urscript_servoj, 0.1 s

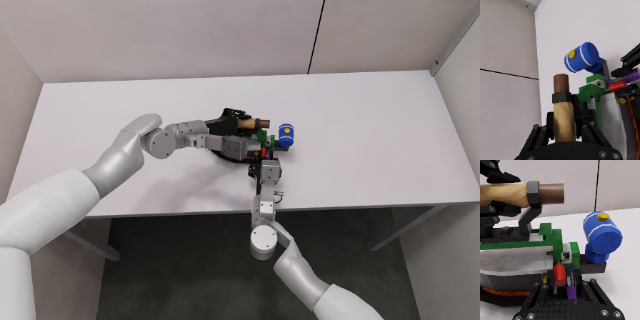R joints 23 9 -52 -74 30 -5 -48, 586 -69 68, 99 -7 -14, -7 -100 0, 24. L joints -83 27 106 -61 -26 -15 -15, 631 -16 161, 48 -75 -45, -64 5 -76, 25. Camera 147 -7 867, 47 1 -88, 0 -100 -1
servoj([0.3933, 0.1517, -0.9061, -1.2944, 0.5205, -0.0792, -0.8442]) # right
rq_move(169) # right
servoj([-1.4564, 0.4712, 1.8456, -1.0723, -0.4560, -0.2637, -0.2555]) # left
rq_move(167) # left

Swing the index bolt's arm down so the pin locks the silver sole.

servoj([0.3777, 0.1584, -0.9134, -1.3291, 0.5162, -0.0724, -0.8564]) # right
rq_move(255) # left
